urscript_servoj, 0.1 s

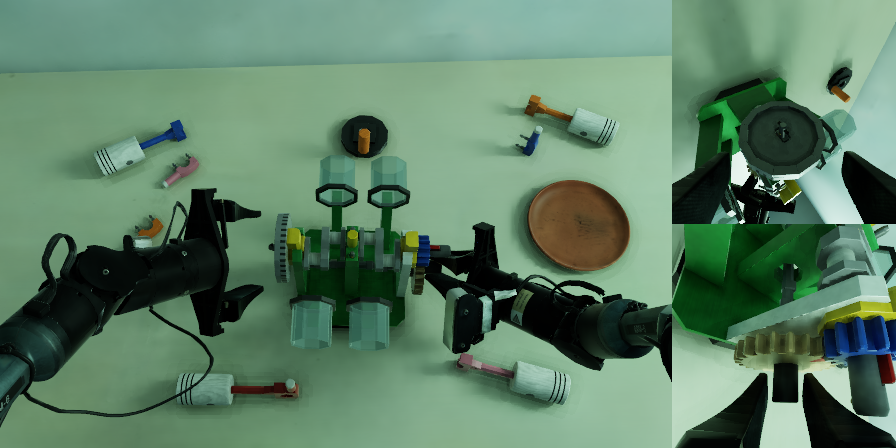R joints 12 112 -29 -43 -49 -50, 339 -121 63, 58 64 -50, 66 -2 75, 27. L joints -15 86 -43 -61 26 -46, 322 121 161, 47 -54 -70, 83 1 55, 87. Camera 18 12 855, 44 0 -90, -2 -100 -1
servoj([0.2041, 1.9483, -0.5141, -0.7497, -0.8519, -0.8731]) # right
rq_move(186) # right
servoj([-0.2652, 1.4948, -0.7550, -1.0715, 0.4566, -0.8008]) # left
rq_move(34) # left

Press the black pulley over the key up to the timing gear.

servoj([0.1527, 1.8900, -0.4696, -0.8114, -0.8452, -0.8429]) # right
rq_move(187) # right
servoj([-0.1791, 1.5199, -0.7533, -1.0178, 0.4678, -0.6834]) # left
rq_move(65) # left
